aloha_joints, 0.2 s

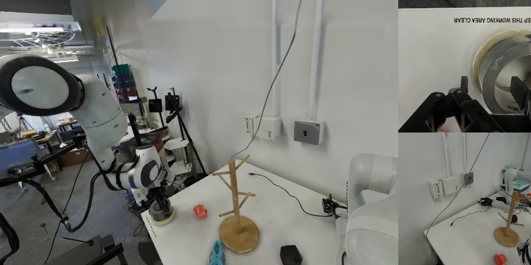R joints 4 28 19 -137 -30 163 49, 432 221 65, 2 0 -100, 0 100 0, 56. Camera 317 -420 641, 48 81 -32, 82 -55 -15
[0.062, 0.496, 0.332, -2.393, -0.524, 2.843, 0.853, 0.64]

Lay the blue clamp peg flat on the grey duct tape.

[-0.109, 0.343, 0.479, -2.473, -0.385, 2.755, 0.665, 0.64]
